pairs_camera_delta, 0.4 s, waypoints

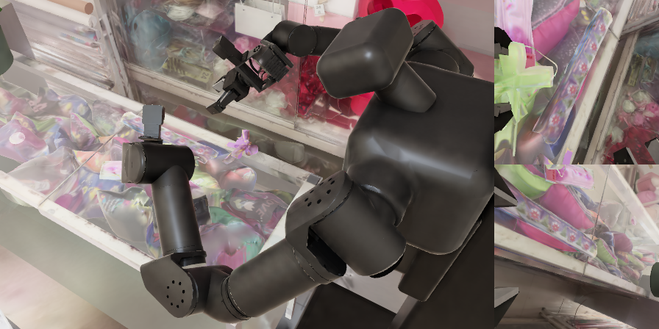R -99 -182 1232, -74 36 57, 14 -74 66, 88. L -209 -9 1144, 4 0 100, 100 2 -4, 49. Camera 914, 0 -67 -75

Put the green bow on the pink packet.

R: position x=+0 y=+0 z=+0 grip=+1 | L: position x=-62 y=-14 z=+9 rotation rx=+0.3 ry=-5.6 rz=-5.2 grip=-43
